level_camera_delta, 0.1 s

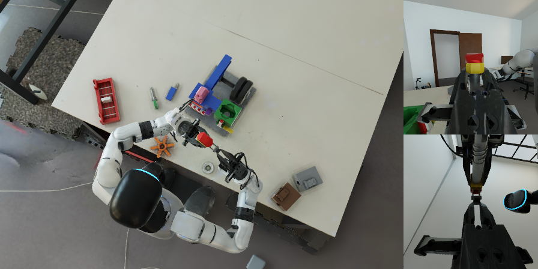R 62 1135 207, -64 -56 53, -63 -2 -78, 13. L 13 1139 247, 67 -50 -55, -64 0 -77, 29. Camera 1398, 0 97 23, 100 0 0

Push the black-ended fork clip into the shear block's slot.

R494500504500500499487 L500500500500500500471
